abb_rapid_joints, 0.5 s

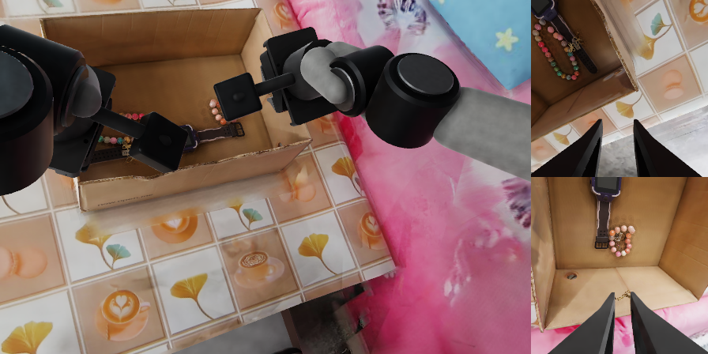R joints -60 30 -68 -86 -17 39 -54, 563 -109 149, 34 -1 -94, 93 16 34, 14. L joints -56 41 -57 -88 -23 4 -77, 523 153 165, 5 -1 -100, -85 52 -5, 28. Camera 310 166 629, 25 -41 -88, -32 -89 32
T_ROB_R: MoveAbsJ [-59.7,29.5,-68.0,-86.3,-17.1,38.6,-53.8], vmax, fine, tool0;
T_ROB_R: g_MoveTo 14.1;
T_ROB_L: MoveAbsJ [-56.5,40.8,-56.9,-88.0,-23.2,4.3,-76.8], vmax, fine, tool0;
T_ROB_L: g_MoveTo 27.8;

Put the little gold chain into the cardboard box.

T_ROB_R: MoveAbsJ [-48.9,10.4,-60.5,-57.5,-28.8,27.0,-49.7], vmax, fine, tool0;
T_ROB_R: g_MoveTo 12.0;
T_ROB_L: MoveAbsJ [-57.7,57.4,-62.0,-103.4,-19.2,0.3,-74.5], vmax, fine, tool0;
T_ROB_L: g_MoveTo 28.4;
